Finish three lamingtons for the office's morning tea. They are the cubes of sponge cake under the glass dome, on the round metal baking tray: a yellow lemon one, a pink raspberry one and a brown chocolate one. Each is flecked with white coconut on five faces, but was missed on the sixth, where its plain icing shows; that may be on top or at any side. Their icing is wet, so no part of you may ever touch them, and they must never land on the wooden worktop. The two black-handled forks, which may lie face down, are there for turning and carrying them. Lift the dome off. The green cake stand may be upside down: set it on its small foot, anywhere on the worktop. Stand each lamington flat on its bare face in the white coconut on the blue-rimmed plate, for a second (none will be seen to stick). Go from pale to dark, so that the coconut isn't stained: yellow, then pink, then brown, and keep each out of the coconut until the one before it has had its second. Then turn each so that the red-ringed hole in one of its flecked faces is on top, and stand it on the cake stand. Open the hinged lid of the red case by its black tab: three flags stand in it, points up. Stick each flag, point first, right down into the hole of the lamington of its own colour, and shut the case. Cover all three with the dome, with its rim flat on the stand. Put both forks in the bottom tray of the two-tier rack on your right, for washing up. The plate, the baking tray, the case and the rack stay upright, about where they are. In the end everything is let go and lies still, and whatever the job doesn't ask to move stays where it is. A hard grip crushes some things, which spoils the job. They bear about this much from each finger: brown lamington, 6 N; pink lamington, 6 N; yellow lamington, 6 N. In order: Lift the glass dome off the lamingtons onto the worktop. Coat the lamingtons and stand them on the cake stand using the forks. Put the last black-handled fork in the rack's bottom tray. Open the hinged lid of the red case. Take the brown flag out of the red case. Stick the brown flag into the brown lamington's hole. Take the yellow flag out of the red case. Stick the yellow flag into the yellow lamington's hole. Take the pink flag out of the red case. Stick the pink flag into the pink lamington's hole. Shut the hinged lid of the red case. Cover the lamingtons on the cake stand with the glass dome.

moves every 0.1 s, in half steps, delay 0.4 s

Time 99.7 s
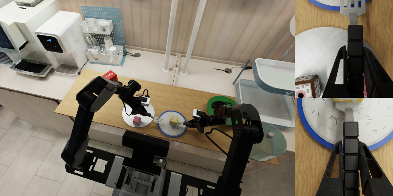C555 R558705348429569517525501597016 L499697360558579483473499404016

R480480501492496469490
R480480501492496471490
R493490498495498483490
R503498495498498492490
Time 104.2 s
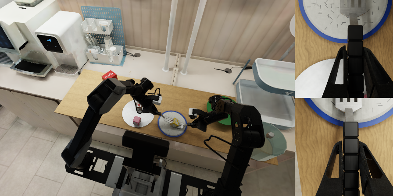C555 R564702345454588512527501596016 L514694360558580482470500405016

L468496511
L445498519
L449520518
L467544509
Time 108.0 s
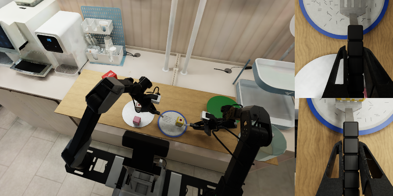C555 R566702344425563520527501596016 L512692361557580481470500405016

R557480503498536499490 L448492499499492498490
R561480504499538498490 L429490498498490499490
R562482506499538498490 L429490498498490499490
R559484505498538499490 L429494496498490499490
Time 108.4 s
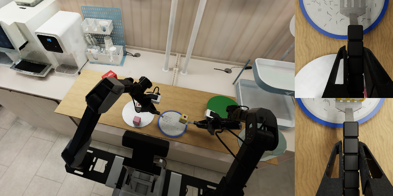C555 R572699346429563530540501592016 L512691361558580482470500405016

R561486504497538497490 L429498498499490498490
R561488504499538496490 L429500496499488498490
R561488504499538498490 L429500496498488499490
R561490504499538498490 L429502496497490497490
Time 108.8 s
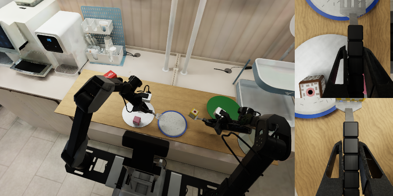C555 R584695347439564547563502578016 L499689361560578485475500403016

R561492504499538498490 L429506498499490496490
R559494505498538499490 L427508497498488499490
R562496506497538497490 L429508496498488499490
R562498506499536496490 L431510496498490499490
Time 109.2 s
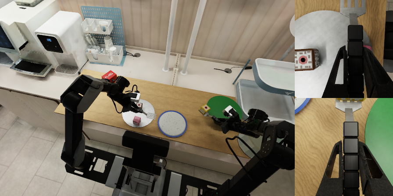C555 R596692349455565561581502558016 L486688361563577489482501402016

R562500506499538498490 L431514496498490499490
R562502506499538498490 L431514496497488497490
R561502504499538496490 L428514494495488497490
R553504504499532498490 L440514493496490499490
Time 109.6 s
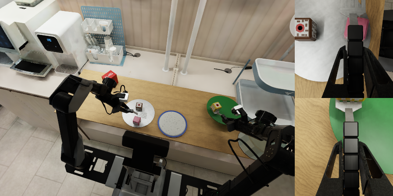C555 R608691350473566570594502535016 L472689361565576493488501401016

R542504503499526498490 L453514496496490499490
R532506504498520499490 L461514494498492499490
R528508503498516499490 L461516494496494499490
R518512504492510500490 L467514494496494499490
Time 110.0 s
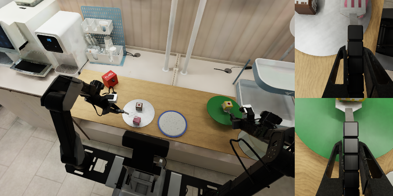C555 R620691351492567574600501509016 L459691361567574497494502400016

R509516504484506500490 L474512495496496499490
R502510508476502502490 L480512493496496499490
R499500511471500501490 L480512493496496499490
R500488516469498500490 L486510493
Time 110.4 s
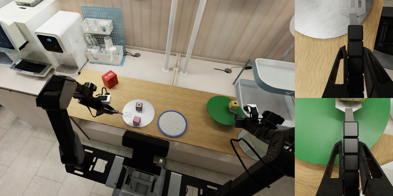C555 R625691352502567574600500497016 L451692361568574500498502400016

R501482520467498501490 L490508494
R502480522469500500490 L492508494
R500480523471500501490 L492508494
R498490509482500501490 L495506495
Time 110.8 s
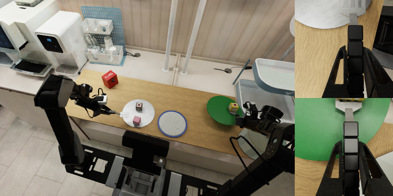C555 R627692351502580561600502494016 L447694361568573502500502400016

R498500499494500500490 L497504495
R497506480 L499504496
R497504472 L501504496
R498504468499500498490 L501506496
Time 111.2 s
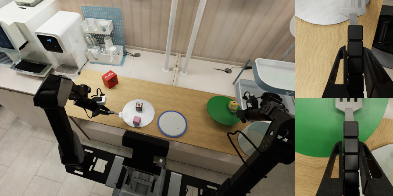C555 R627688354501590544600502495016 L446694361568573502501502400016

R501506465 L501506496
R498506463502502499490 L501504496
R497504466504500499490
R498498469504500499490
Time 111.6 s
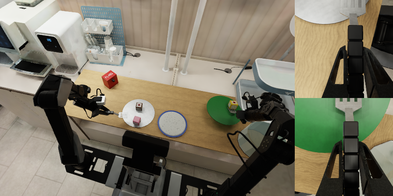C555 R626688351501590543600501495016 L445694361568573501501501400016

R500494475504502499490
R500496485
R500500494
R499504496
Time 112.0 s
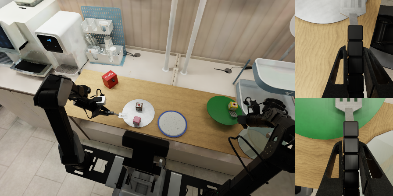C555 R626688345501589545600501495016 L445695361568573501501500400016

R501504498
R501504498
R501504498
hold
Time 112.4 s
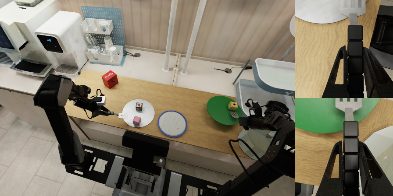C555 R626686343502588547600501495016 L445695360568573501501500400016

hold
hold
hold
R500482494506500500490 L506502507501506502490
R498464486513500501490 L512506513501514504490
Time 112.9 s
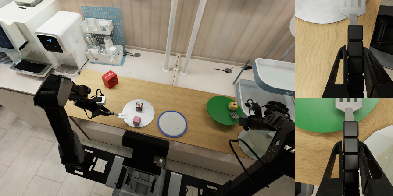C555 R626687343502588547600501495016 L445695360568573501501500400016

R500440484516500498490 L517508518502520506490
R499430488516500498490 L517508518502520508490
R450464499508482498490 L517506518500520508490
R400502506501466498490 L519506518500522506490
R366528509496456501490 L520506520502522506490
R361532508496454501490 L518508520502520506490
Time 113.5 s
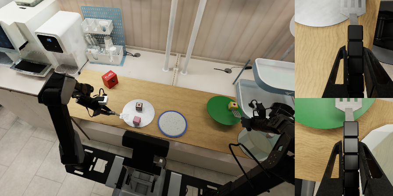C555 R626680340502585553600501495016 L447696362566575495492500400016

R368528509498456499490 L515506517502518506490
R366526509498456499490 L514506515502516506490
R366528509498456499490 L509502510501510504490
R366528509498454499490 L505500505
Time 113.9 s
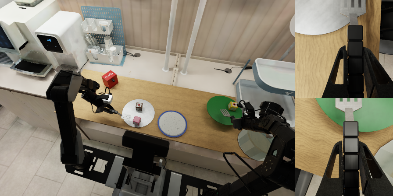C555 R608680341492584553599500516016 L451698365561578486478500403016

R368530509498454499490
R367532507496456499490
R367532507496456499490
R367532507496454499490
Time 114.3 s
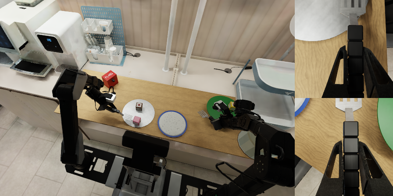C555 R584685343478585548590498544016 L453699367558580481470500405016

R368530509496454499490
R368530509495456497490
R368530509497456497490
R367530507498454499490
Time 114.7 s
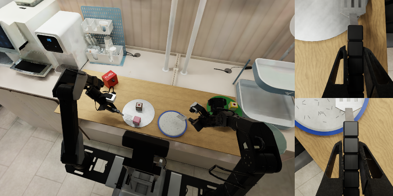C555 R559691345466586537573499568016 L453699367557580481469499405016

R388526505496462499490
R410522503496470499490
R435514505498480501490
R449510503500484500490
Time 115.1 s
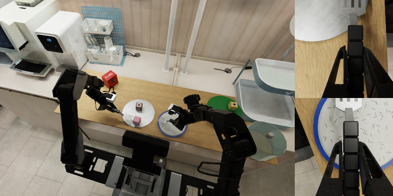C555 R534697347459588524549499587016 L453699367557580481469500405016

R465506499500488500490
R472504497498492501490
R484502496
R491502498
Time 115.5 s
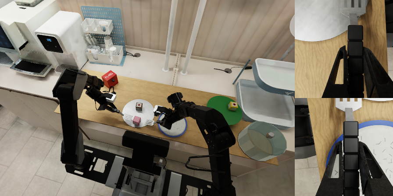C555 R519700348456588515533500595016 L453699367557580481469500405016

R495502495
R495500495
R495500495
R495500495
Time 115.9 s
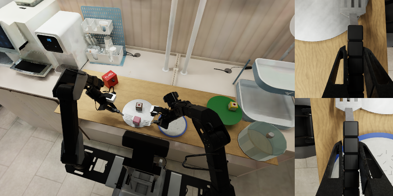C555 R515701349455588513529500596016 L453699367557580481469500405016

R495500497
hold
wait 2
R495504497500502500490 L504500501500502500490
R490508494500504500490 L508500500500504500490
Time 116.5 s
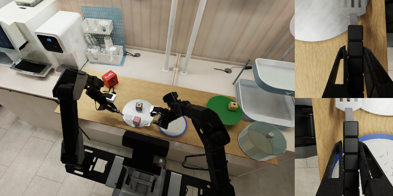C555 R515701348455588512528501596016 L453699367557580481469500405016

R488510493500506500490 L511500501500506500490
R490510492500506500490 L510500499500506500490
R493508496 L514502498
R494506500 L517502495
R499504502 L519496493
L519492493
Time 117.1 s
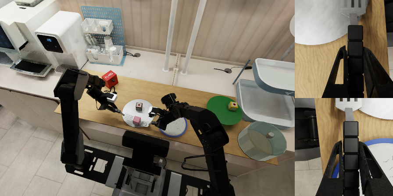C555 R512703347454588513530502595016 L454698367557580480466500406016

L519488493
L521486492
L522486490
L524488489
